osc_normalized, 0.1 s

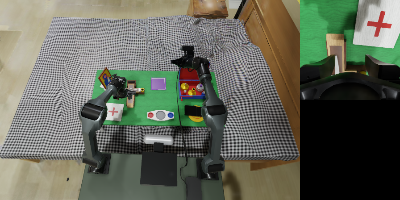R 585 -128 510, 61 36 -71, -20 93 30, 0. L 394 200 363, 11 2 -99, -8 100 1, 61. Camera -138 21 1347, 47 1 -88, 5 -100 2

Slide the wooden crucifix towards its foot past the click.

[-0.028, 0.071, -0.028, 0.018, 0.026, 0.018, 1.00, 0.042, -0.065, -0.028, -0.003, 0.027, -0.017, -0.44]
